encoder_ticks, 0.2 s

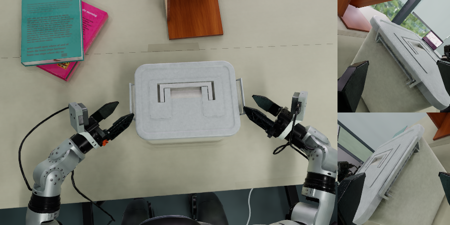R joints -18 -52 -17 18 70 46 56, 312 -206 144, 65 76 -1, 54 -47 -70, 82. L joints -18 48 3 -19 -90 40 -13, 308 106 151, 63 -77 -5, -57 -51 64, 78. Camera 78 7 918, 28 -1 -96, -5 -100 0
1841,1458,1856,2249,2845,2572,2688,82,1840,2589,2085,1837,1020,2504,1904,78

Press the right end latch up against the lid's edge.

1868,1441,1840,2221,2809,2519,2691,82,1806,2641,2087,1801,1075,2515,1896,79
